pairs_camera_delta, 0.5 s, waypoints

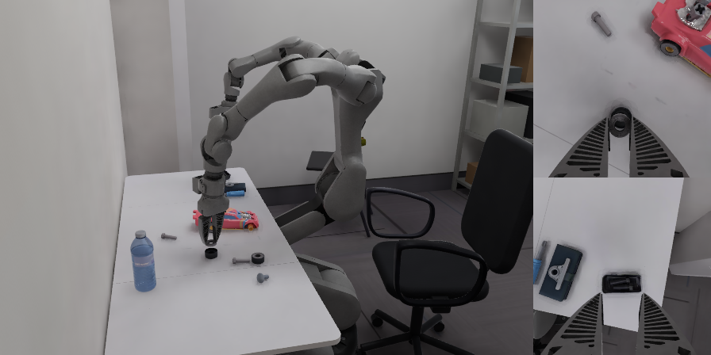R -204 -136 2380, -14 95 28, -41 -31 86, 63. L -189 206 1652, -10 89 45, 75 -23 62, 34. Camera 829, 0 -94 -34

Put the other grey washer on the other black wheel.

R: position x=+0 y=+0 z=+0 rotation rx=+0.1 ry=+0.0 rz=-0.1 grip=-1 | L: position x=-1 y=+17 z=+11 rotation rx=+0.2 ry=-0.1 rz=-0.1 grip=-7
